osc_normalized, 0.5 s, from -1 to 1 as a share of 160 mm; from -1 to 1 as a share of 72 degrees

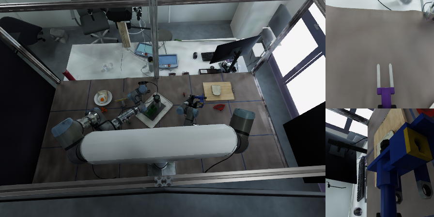R 622 -388 129, 68 -59 -43, -49 7 -87, 23. L 735 136 87, 41 3 -91, 9 -100 1, 13. Camera -192 -6 1651, 42 -3 -91, -7 -100 0

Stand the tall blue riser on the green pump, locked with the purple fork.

[-0.001, 0.003, -0.003, 0.000, 0.000, 0.000, 0.99, -0.106, 0.110, 0.085, -0.007, 0.090, 0.002, 1.00]
